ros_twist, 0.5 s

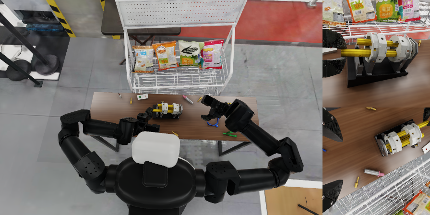R 426 -263 188, 33 31 -89, 89 -41 18, 80. L 423 63 122, 69 -30 -66, -66 10 -74, 17. Camera 4 -26 1327, 35 2 -94, 5 -100 -1

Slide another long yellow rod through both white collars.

right_twist: {linear: {x: 0.000, y: 0.000, z: 0.000}, angular: {x: 0.00, y: 0.00, z: 0.00}}
right_gripper: {position: 0.080}
left_twist: {linear: {x: 0.001, y: -0.022, z: -0.005}, angular: {x: 0.00, y: 0.00, z: 0.00}}
left_gripper: {position: 0.000}
